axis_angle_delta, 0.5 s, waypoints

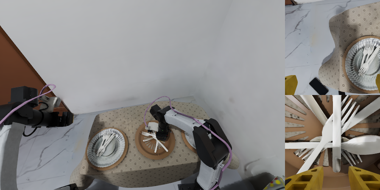R 289 -155 49, -2 -2 -100, 94 -34 -2, 30. L 279 360 303, 47 2 -88, 2 -100 -1, 94. Camera -47 -26 795, 69 -2 -73, -5 -100 -2

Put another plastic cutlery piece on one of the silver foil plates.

right position: 0.0 0.0 -2.6; rotation: 0.67 -0.70 -0.25 1.0; gripper: 3.0
left position: 0.0 0.0 0.0; gripper: 9.4
